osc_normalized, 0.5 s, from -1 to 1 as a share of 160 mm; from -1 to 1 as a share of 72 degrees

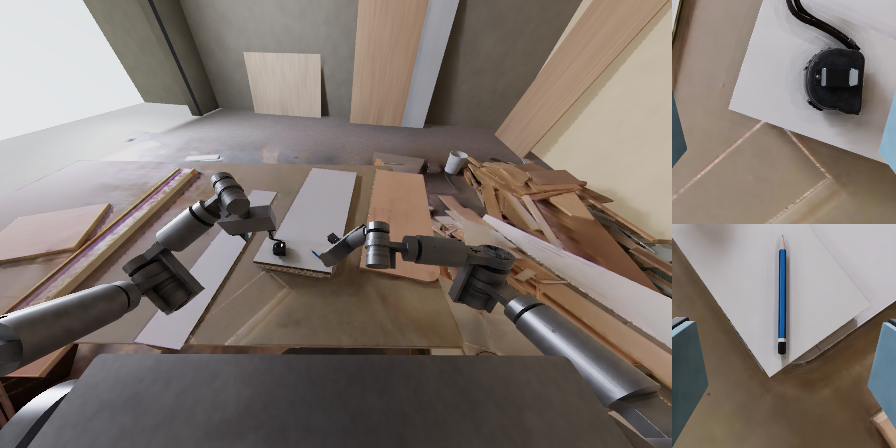R 479 9 166, 39 38 -84, 70 -71 0, 65. L 535 279 189, 26 4 -96, 17 -98 0, 82. Base. Camera 74 0 711, 71 -1 -71, 0 -100 1

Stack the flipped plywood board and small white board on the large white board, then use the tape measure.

[-0.007, 0.003, -0.010, -0.001, 0.004, 0.002, -0.61, 0.000, 0.000, 0.000, 0.000, 0.000, 0.000, -1.00, 0.000, 0.000, 0.000]
